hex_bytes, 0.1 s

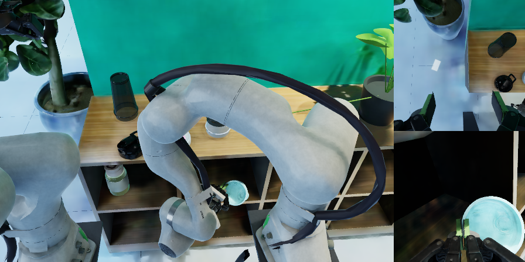R 104 989 748, 57 12 81, 79 21 -58, 5. L -445 401 744, -5 86 50, 99 -1 11, 88. Camera 1092, 0 68 73, 100 0 0

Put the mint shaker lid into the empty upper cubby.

7EC7C98AF87A7E07ADFFA800800800800800800000
